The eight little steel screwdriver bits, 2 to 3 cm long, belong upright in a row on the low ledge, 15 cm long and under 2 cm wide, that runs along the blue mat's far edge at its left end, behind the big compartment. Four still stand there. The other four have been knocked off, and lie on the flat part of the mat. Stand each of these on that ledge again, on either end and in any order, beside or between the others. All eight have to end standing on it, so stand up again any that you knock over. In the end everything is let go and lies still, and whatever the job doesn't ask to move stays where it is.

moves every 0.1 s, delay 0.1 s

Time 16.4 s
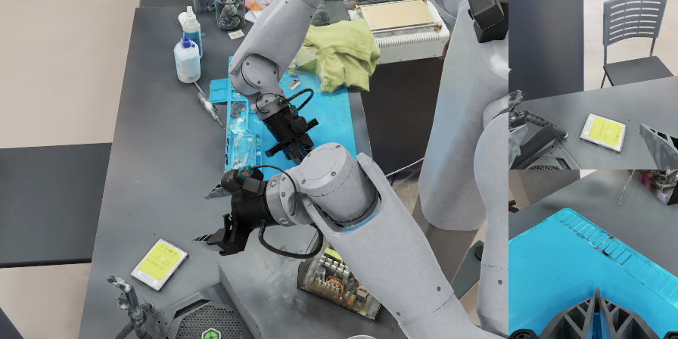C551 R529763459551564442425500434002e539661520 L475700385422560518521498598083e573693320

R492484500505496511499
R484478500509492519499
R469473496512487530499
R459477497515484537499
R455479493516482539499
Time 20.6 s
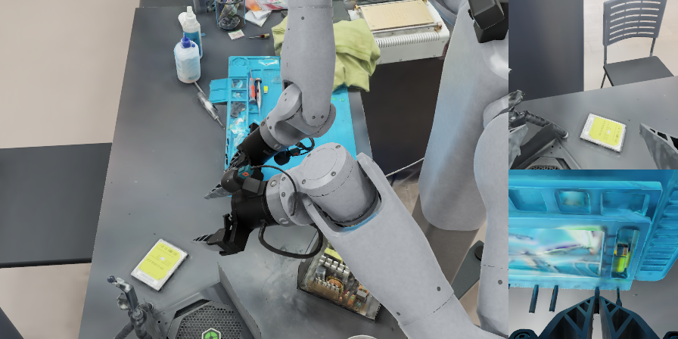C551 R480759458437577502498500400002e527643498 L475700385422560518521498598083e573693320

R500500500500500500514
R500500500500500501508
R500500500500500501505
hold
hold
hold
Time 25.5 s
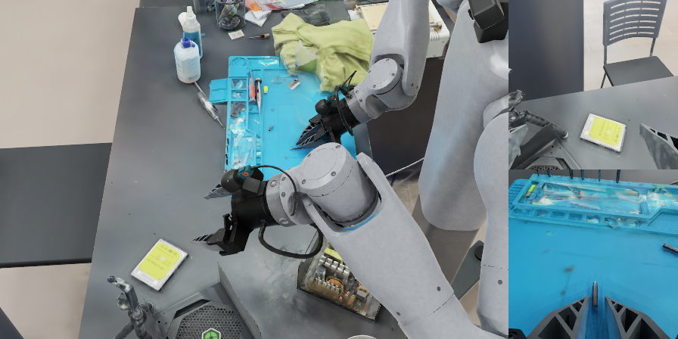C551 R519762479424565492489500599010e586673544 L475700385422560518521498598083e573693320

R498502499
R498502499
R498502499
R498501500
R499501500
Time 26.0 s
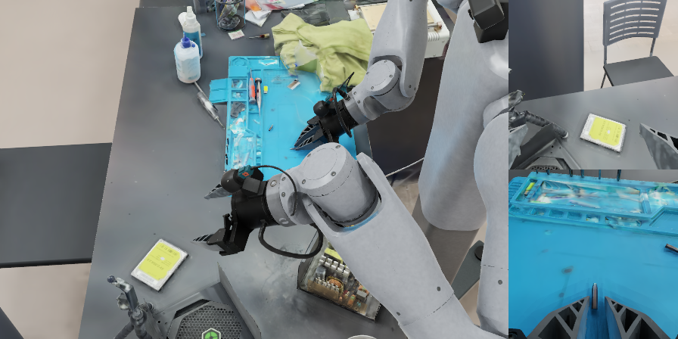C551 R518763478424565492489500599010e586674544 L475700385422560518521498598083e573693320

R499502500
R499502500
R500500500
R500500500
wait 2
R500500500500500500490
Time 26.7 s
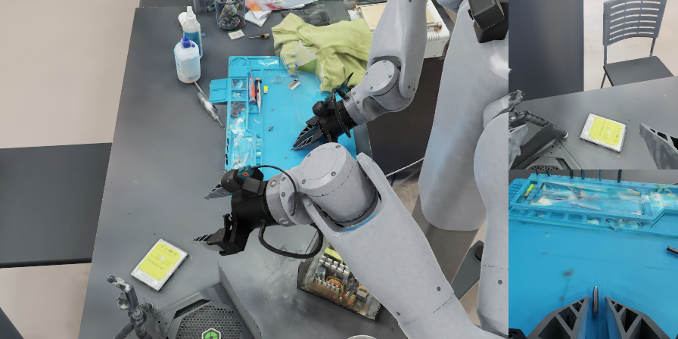C551 R518763478424564492489500599010e585674544 L475700385422560518521498598083e573693320

R500500500500500500490
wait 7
R500499500
R500497500
R500493500505495500498
R499489499509491501498
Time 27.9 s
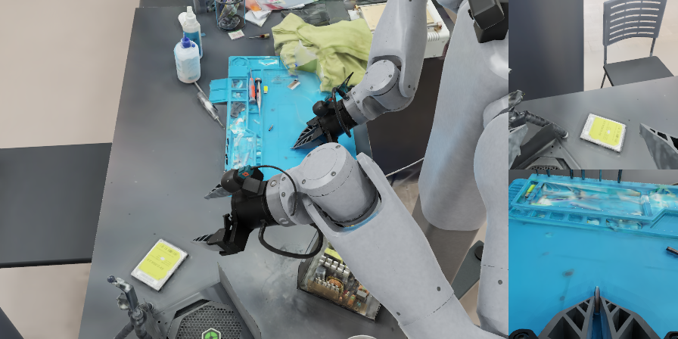C551 R518763478424565491487498599003e586674544 L475700385422560518521498598083e573693320

R494484498515484502498
R492483497521479502498
R485482495526474502498
R482483491530470502498
R477483490531468504498
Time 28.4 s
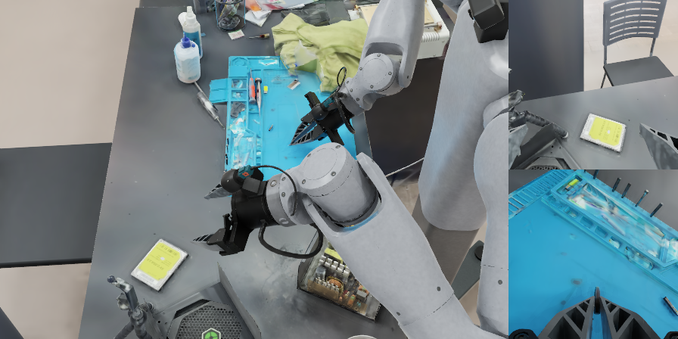C551 R516757476428569488453464580003e585669545 L475700385422560518521498598083e573693320

R475485487531467504498
R475489487531468503498
R474490488531468503498
R474492488532468503498
R472492488532468503498
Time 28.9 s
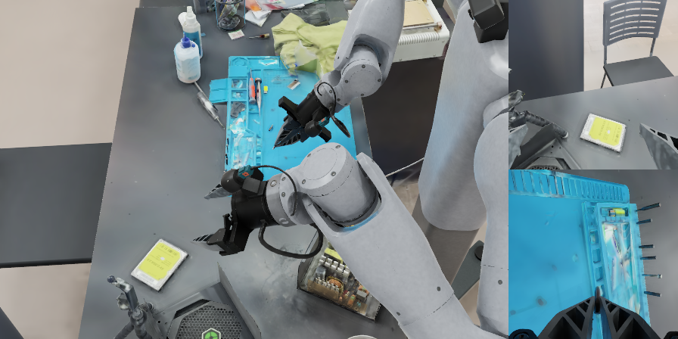C551 R506753471434574488425435509003e575668543 L475700385422560518521498598083e573693320

R471493486531467503498
R470493486531466504498e450479478
R471495486532466504498e450475473
R473497487533466503498
R473499487533466503498
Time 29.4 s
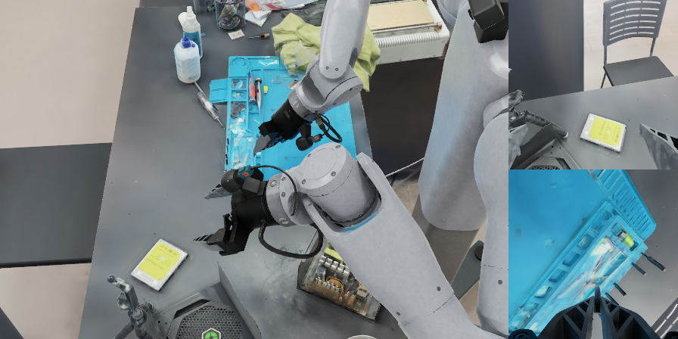C551 R495753466438578494445451433003e553660533 L475700385422560518521498598083e573693320

R472500488532466504498
R476504490528471503498
R480506492524475502498
R485507494517482501498
R488506497512488501498
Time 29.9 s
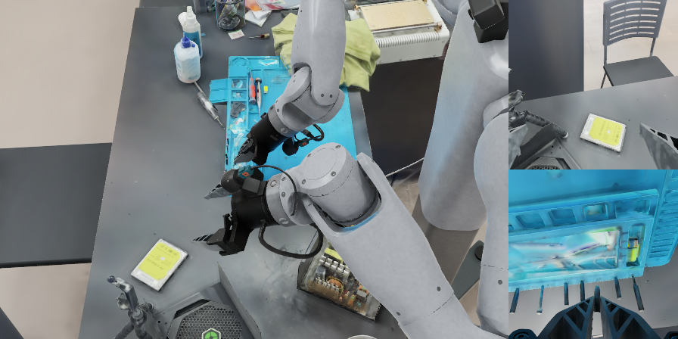C551 R484755462437578500490492401003e535649515 L475700385422560518521498598083e573693320

R493505499506494501498
R495503499502498501498
R498502499
hold
hold
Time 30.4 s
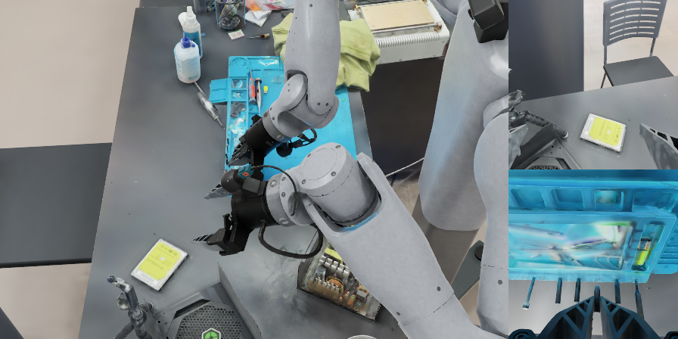C551 R481757461436577501498500400003e532649510 L475700385422560518521498598083e573693320

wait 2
R499502499
R499504499501499500498
R500504499
R501503499
R501503500
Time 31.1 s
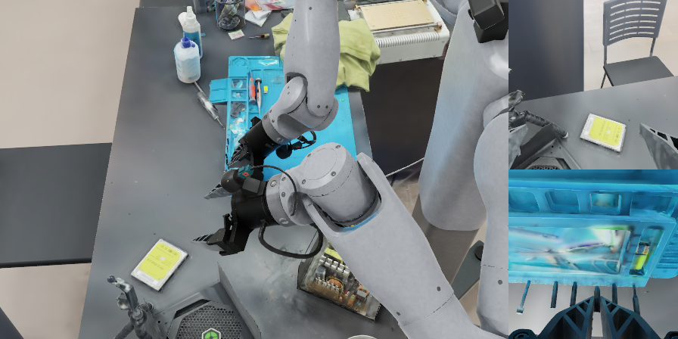C551 R481758461436577501499500400003e532649510 L475700385422560518521498598083e573693320

R500503501
R500503501
R500502500
R500502500
hold
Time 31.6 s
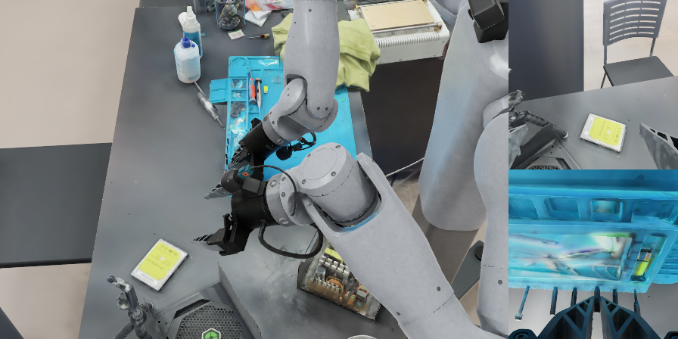C551 R481759461436577501499501400003e531650509 L475700385422560518521498598083e573693320

R500502500
R501502500
R501502500
R500500500
hold
hold
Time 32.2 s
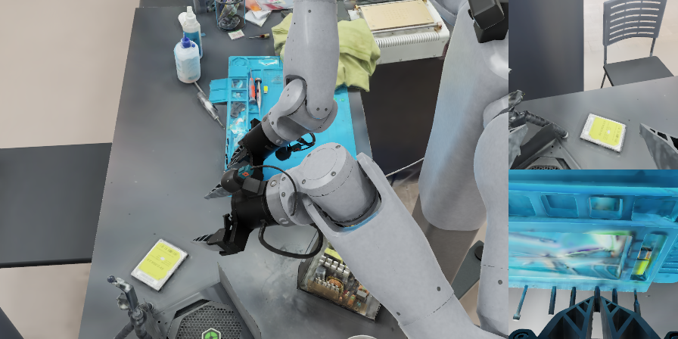C551 R481759461436577501499500400003e531650509 L475700385422560518521498598083e573693320

hold
R500500500500500500514
R500500500500500500508
hold
hold
hold
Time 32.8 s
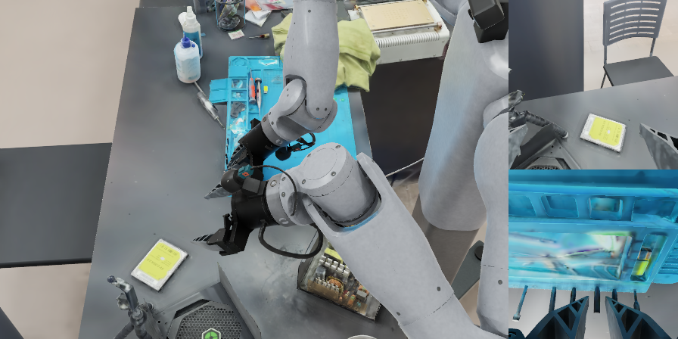C551 R481759461436577501499500400011e531650509 L475700385422560518521498598083e573693320

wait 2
R502498500
R504497500
R508493501497503499500
R511489503494506497500
R515487509486514493500
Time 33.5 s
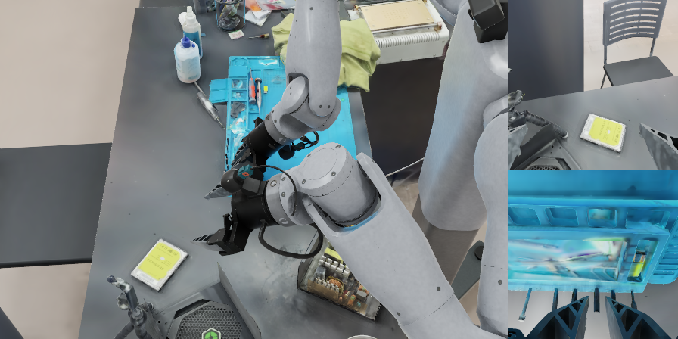C551 R483758461437578501496498400011e534650512 L475700385422560518521498598083e573693320

R518485513480520490500
R518487521475526487500
R517488524471529485500
R514491529470531484500
R514493531470531484500
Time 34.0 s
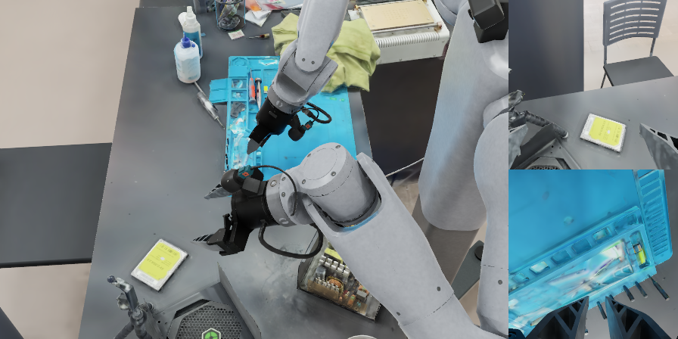C551 R493753468456589488454466418011e550650531 L475700385422560518521498598083e573693320

R512496534471532484500
R512498535471532484500
R511500535472531484500
R512502535472531484500
R511504535472531484500
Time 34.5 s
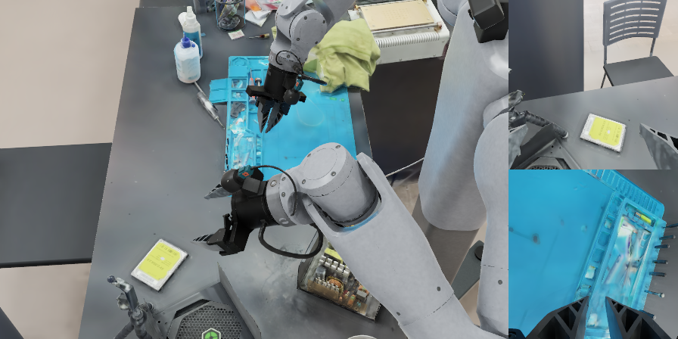C551 R501751481469586459412458478011e575655544 L475700385422560518521498598083e573693320

R512507535471531483500
R511513533473529483500
R511518531475527484500
R508520520481521487500
R506522511487515490500
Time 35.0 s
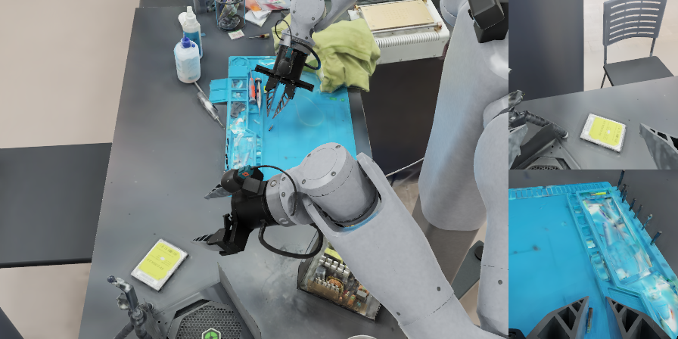C551 R505754494463567436409489541011e584658546 L475700385422560518521498598083e573693320

R504516501493507494500
R503512500498502497500
R501504499
R501502500
hold
